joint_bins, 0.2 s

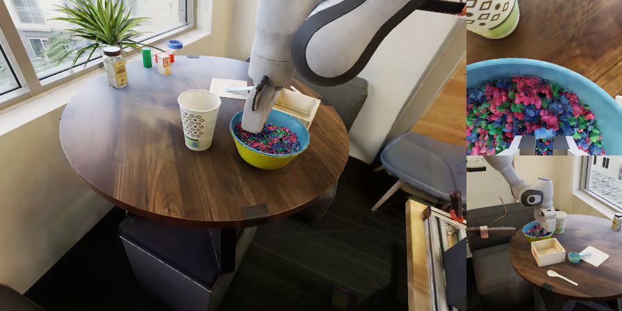R joints 1 33 4 -115 -6 147 46, 595 51 67, -1 -1 -100, 14 -99 1, 11. Camera 450 505 373, 30 -69 -66, -86 -49 12

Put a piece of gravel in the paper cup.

129 121 128 130 129 118 128 20
